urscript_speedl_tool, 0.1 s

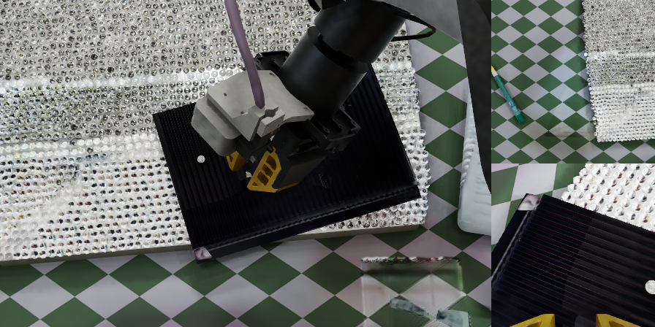R -6 675 270, -52 72 -47, -65 2 76, 18. L -273 400 260, -2 89 46, 100 1 2, 94. Camera 718, -1 93 38, 100 1 0

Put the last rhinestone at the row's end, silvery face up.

speedl(in_tool([0.000, 0.000, 0.000, 0.00, 0.00, 0.00]), a=5) # right
rq_move(253) # right
speedl(in_tool([0.000, 0.000, 0.000, 0.00, 0.00, 0.00]), a=5) # left
rq_move(0) # left
